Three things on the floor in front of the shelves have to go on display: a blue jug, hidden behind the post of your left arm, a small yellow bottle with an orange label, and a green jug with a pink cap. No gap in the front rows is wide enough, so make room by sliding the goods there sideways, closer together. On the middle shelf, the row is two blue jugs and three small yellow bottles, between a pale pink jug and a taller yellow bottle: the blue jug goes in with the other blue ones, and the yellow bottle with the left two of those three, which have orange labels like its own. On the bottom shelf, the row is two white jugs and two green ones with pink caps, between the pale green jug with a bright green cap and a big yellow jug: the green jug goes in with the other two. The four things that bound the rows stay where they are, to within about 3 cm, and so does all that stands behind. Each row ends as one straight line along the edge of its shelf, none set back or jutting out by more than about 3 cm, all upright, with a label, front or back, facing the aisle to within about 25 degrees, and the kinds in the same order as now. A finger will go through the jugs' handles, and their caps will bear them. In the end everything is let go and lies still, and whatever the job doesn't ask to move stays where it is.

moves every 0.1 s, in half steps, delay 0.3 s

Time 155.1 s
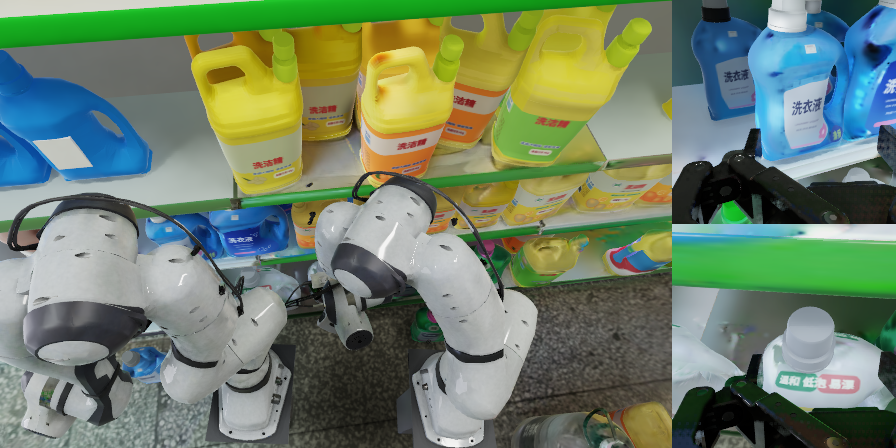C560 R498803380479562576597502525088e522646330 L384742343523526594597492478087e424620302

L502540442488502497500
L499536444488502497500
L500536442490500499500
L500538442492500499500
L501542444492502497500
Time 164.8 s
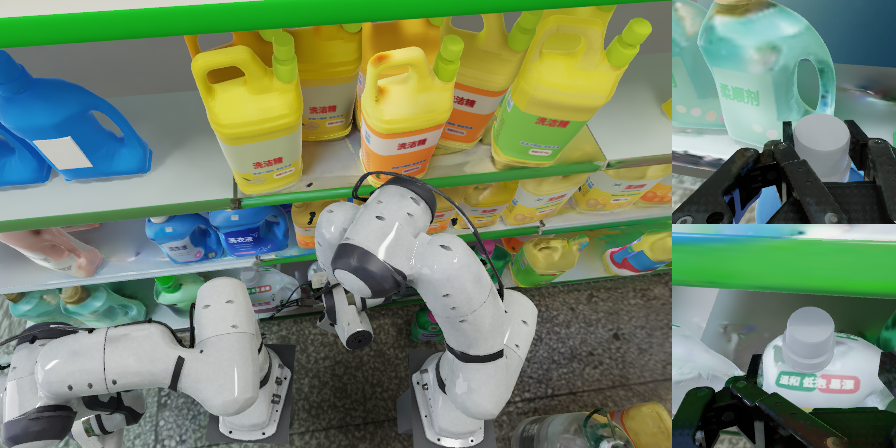C560 R498803380479562576597502525088e522646330 L326834328468533589594500534043e372695281

L511362507506500501490
L513360507506500501490
L515362509506500501490
L515362511
L517364514
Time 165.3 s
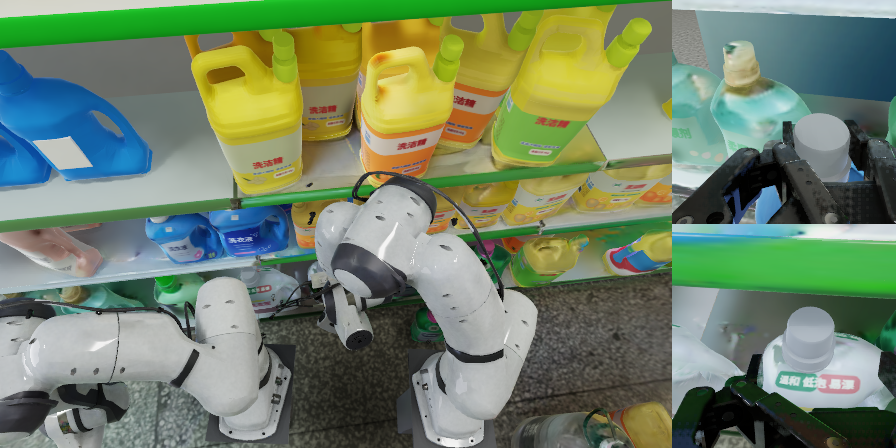C560 R498803380479562576597502525088e522646330 L328804328469533589594500533043e378666283

L521364516
L520364518
L522364522504498500490
L523368528
L527370537
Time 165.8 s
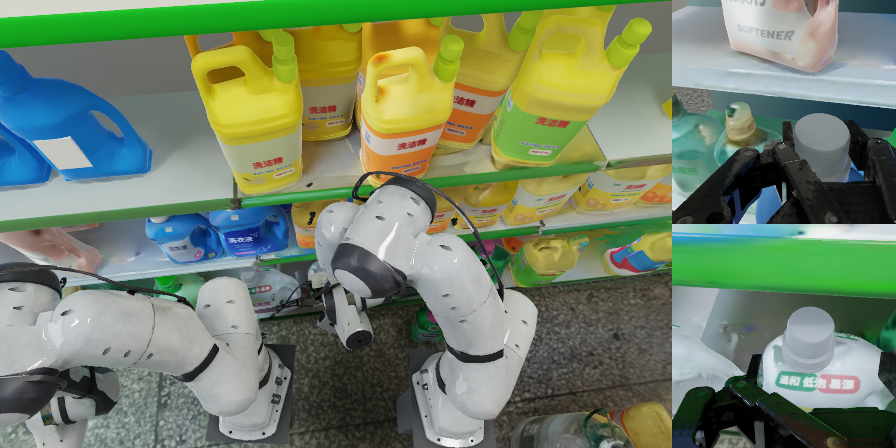C560 R498803380479562576597502525088e522646330 L332774331469532589594499533043e394640287

L526372547506498501490
L525376551506498501490
L529380555506498501490
L530382559
L523402548
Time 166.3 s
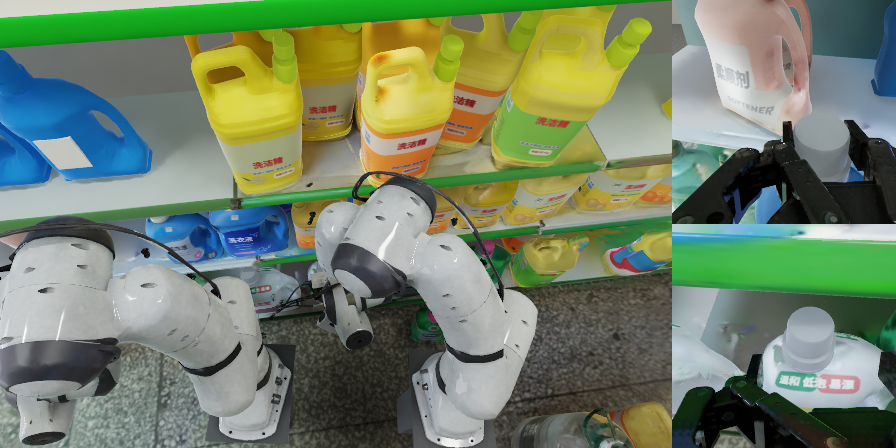C560 R498803380479562576597502525088e522646330 L338746339468533589594499534043e420622294

L518420538
L510444525
L506450521506500503490e547498492
L501460514506502503490e529500489
L497470508506500503490
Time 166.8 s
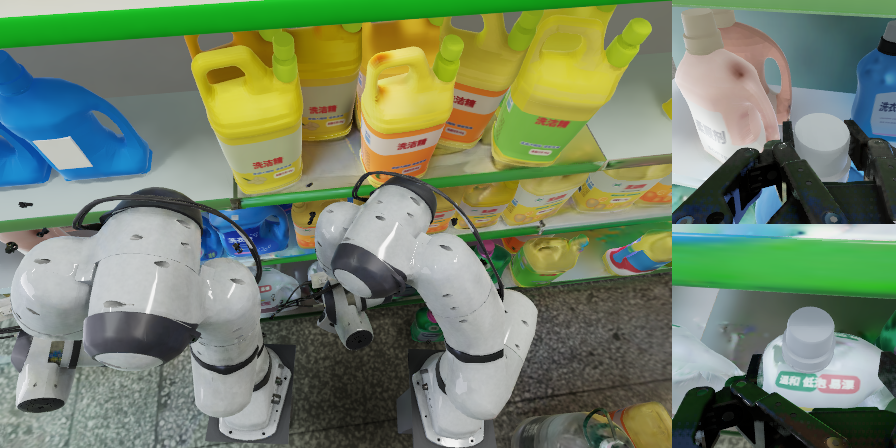C560 R498803380479562576597502525088e522646330 L345727349468533589594499534043e446615300

L496478502
L496476502
L495474506506500503490
L493472505506500503490
L496480504
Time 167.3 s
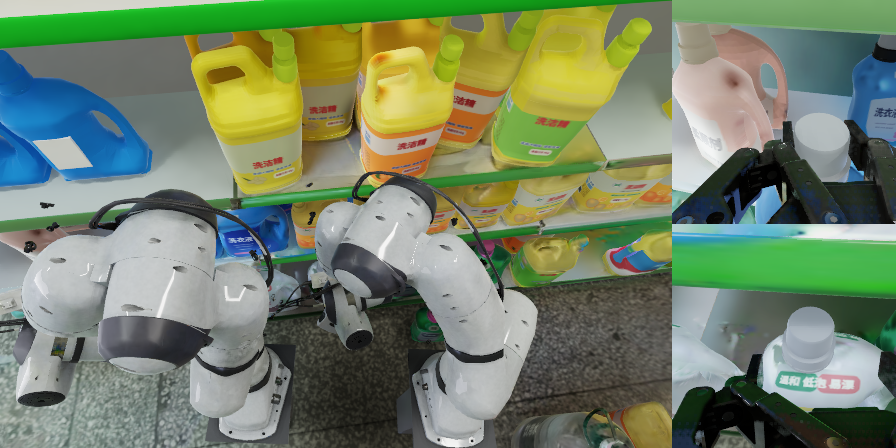C560 R498803380479562576597502525088e522646330 L346724351468533589594499534042e450615299

L498492500
hold
hold
hold
hold
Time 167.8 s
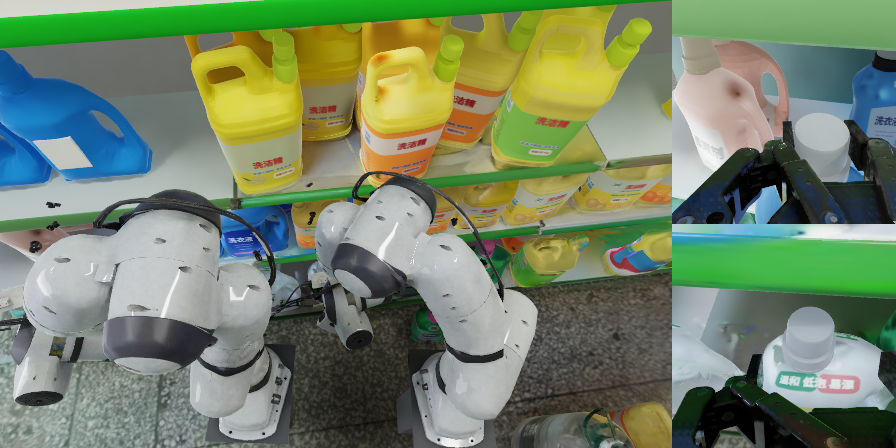C560 R498803380479562576597502525088e522646330 L346721352468531589594499534042e451615299

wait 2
L499500508
L500500518502500500490
L499502534
L496506544502502498490
L493510550
L491508553
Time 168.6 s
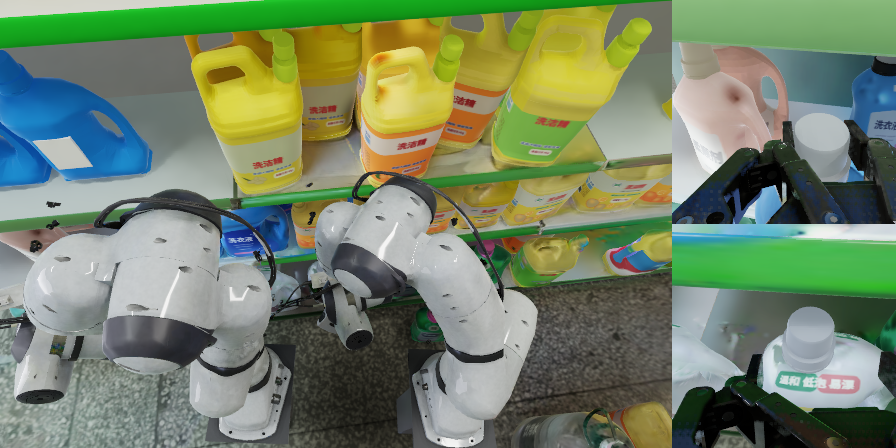C560 R498803380479562576597502525088e522646330 L346720353468530590594499534043e451615299

L490508557
L494508558498502500490
L493510556
L491512553
L493510548
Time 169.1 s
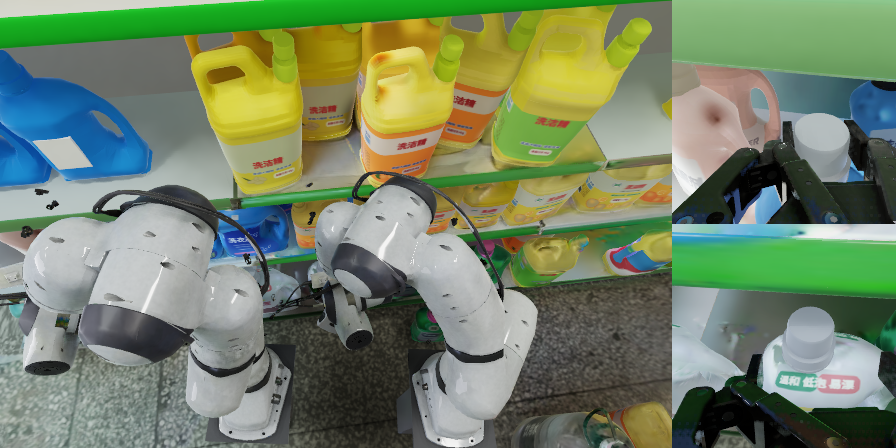C560 R498803380479562576597502525088e522646330 L345721367469529591595498533043e447615301

L498508544
L497508528
L496508520
L499508514
L499508512
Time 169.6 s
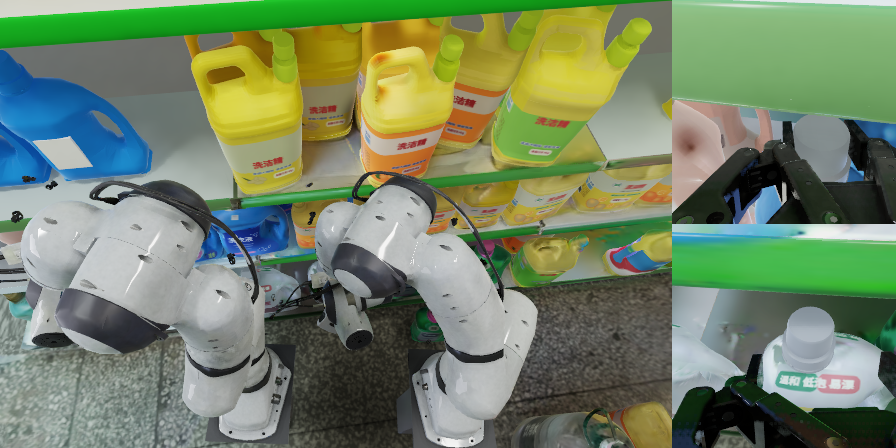C560 R498803380479562576597502525088e522646330 L344723380470529591595498532043e442616304

L501512508
L500518504
L499518508
L497514512
L496508516
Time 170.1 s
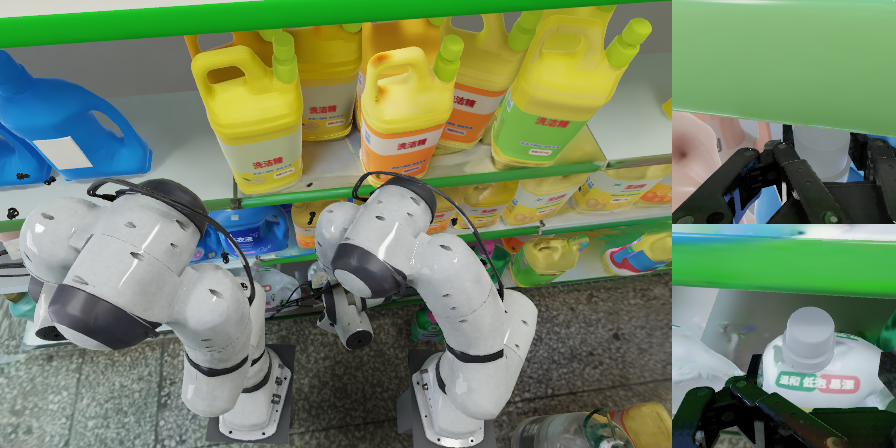C560 R498803380479562576597502525088e522646330 L343724382470529591595498532043e440616305

L497508514
L497508514
L499506512
L499504510498500500540
L502502504498500500540
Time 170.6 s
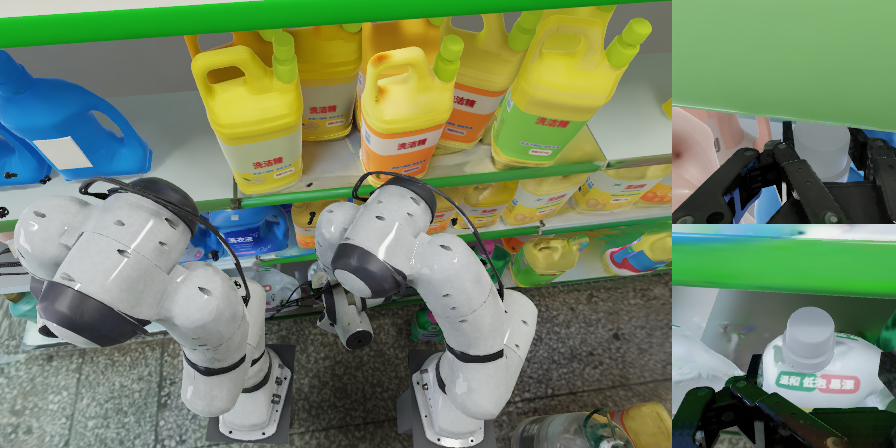C560 R498803380479562576597502525088e522646330 L342726385470529591595498532043e437616305

L502502502498500500540
L511524493494500497538
L515538491492502497529
L511532493492502497520
L509532495492502497512
